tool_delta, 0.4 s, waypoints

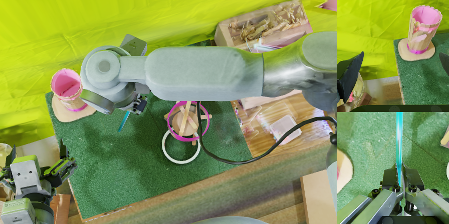R -84 1025 285, 5 99 9, 91 0 -42, 6. L -264 930 182, -16 55 82, 98 1 19, 92. Camera 1087, 0 97 26, 100 0 0

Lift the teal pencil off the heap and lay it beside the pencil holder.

R497489522500501500494
